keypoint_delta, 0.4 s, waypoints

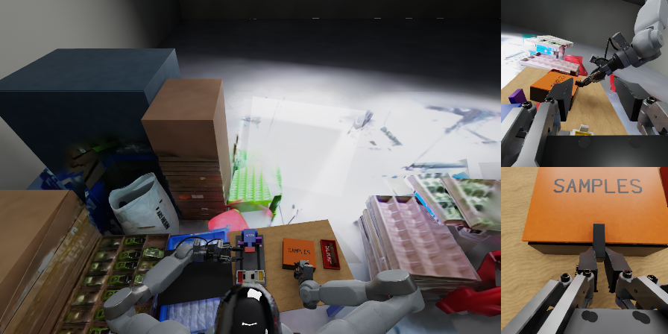R 274 1297 490, 7 77 64, 99 0 -11, 12. L -50 1135 499, 100 2 0, 0 -25 -97, 52. Camera 1436, 0 71 71, 100 0 0

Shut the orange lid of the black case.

R501506500507500498497500500 L500500500500499495500501504
